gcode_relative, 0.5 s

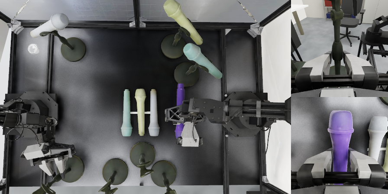R -24 -172 89, -22 3 -98, 1 100 3, 32. L -232 299 169, -97 -21 -15, -21 98 -2, 24. Camera 4 -14 927, 8 -1 -100, 0 -100 1

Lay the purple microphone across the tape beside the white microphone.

T1 G91 G1 X-0.1 Y1.7 Z-35.4 A-0.1 B-0.1 C0.3 S0.0
T2 G91 G1 X-20.2 Y11.7 Z-27.9 A0.6 B0.6 C-4.5 S0.0
